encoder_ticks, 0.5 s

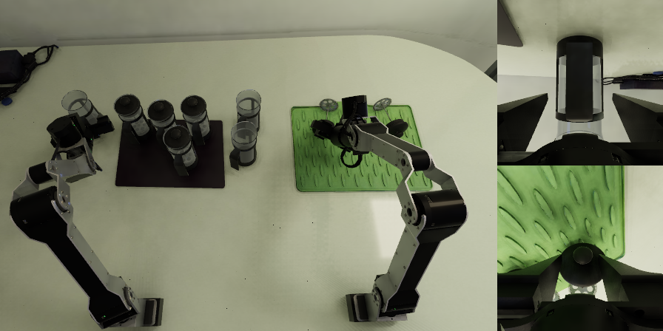R joints 5 115 69 -13 -7 31, 466 -229 58, 50 16 -85, 30 89 34, 47. L joints 22 125 65 36 3 1, 527 493 84, 86 29 -41, -32 95 0, 87. Camera -4 6 867, 42 0 -91, -2 -100 -1
2105,3357,2836,1905,1972,2397,47,2299,3475,2786,2460,2077,2060,87

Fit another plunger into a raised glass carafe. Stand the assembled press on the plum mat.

2114,3400,2855,1933,1975,2406,44,2296,3554,2883,2438,2072,2060,84
